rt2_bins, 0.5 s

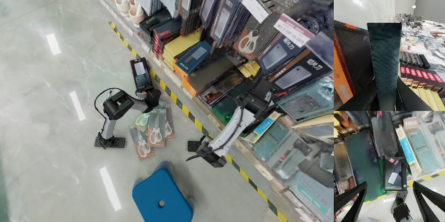R 152 -473 301, 18 -46 -87, -92 -39 1, 98. L 421 92 79, 91 39 -14, 15 0 99, 21. Camera -112 -104 964, 35 4 -94, 5 -100 -3

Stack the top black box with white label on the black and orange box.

0 128 128 128 128 128 128 0 128 128 128 127 128 129 234
